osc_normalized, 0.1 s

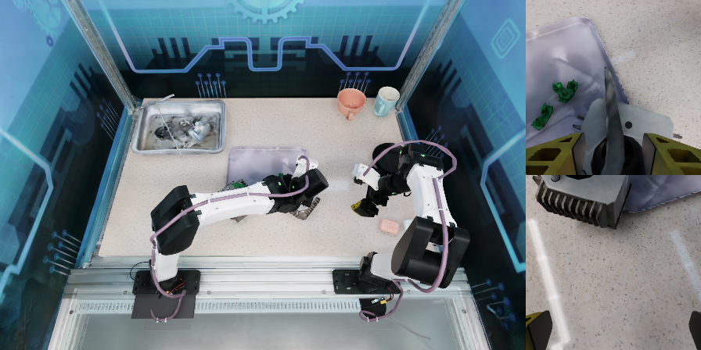R 234 -283 146, 18 54 -82, 94 -33 -1, 92. L 267 -112 148, 64 -28 -72, -41 -91 -1, 39. Camera -169 2 960, 50 1 -86, 0 -100 -1

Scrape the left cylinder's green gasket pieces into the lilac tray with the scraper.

[0.000, 0.000, 0.000, 0.000, 0.000, 0.000, -1.00, 0.001, -0.003, 0.004, 0.000, 0.000, 0.000, 0.17]
